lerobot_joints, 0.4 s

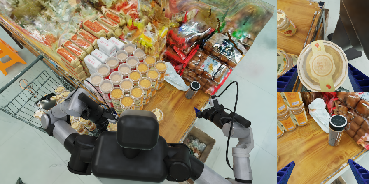R joints 39 -67 -57 -123 -107 57 -114, 342 -411 239, 74 32 -59, 39 -92 -1, 103. L joints -47 60 10 -143 126 101 103, 155 108 274, -16 -56 -81, -96 27 0, 87. Camera -96 -38 1200, 46 3 -89, 8 -100 0
{"right_j1.pos": 38.8, "right_j2.pos": -66.5, "right_j3.pos": -57.0, "right_j4.pos": -122.9, "right_j5.pos": -106.6, "right_j6.pos": 56.5, "right_j7.pos": -114.1, "right_grip.pos": 100, "left_j1.pos": -46.8, "left_j2.pos": 60.2, "left_j3.pos": 9.5, "left_j4.pos": -143.3, "left_j5.pos": 125.9, "left_j6.pos": 100.9, "left_j7.pos": 103.3, "left_grip.pos": 84}

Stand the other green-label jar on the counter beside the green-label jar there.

{"right_j1.pos": 38.8, "right_j2.pos": -66.5, "right_j3.pos": -57.0, "right_j4.pos": -122.9, "right_j5.pos": -106.6, "right_j6.pos": 56.5, "right_j7.pos": -114.1, "right_grip.pos": 100, "left_j1.pos": -55.1, "left_j2.pos": 52.3, "left_j3.pos": -4.6, "left_j4.pos": -135.2, "left_j5.pos": 118.3, "left_j6.pos": 94.0, "left_j7.pos": 101.4, "left_grip.pos": 44}
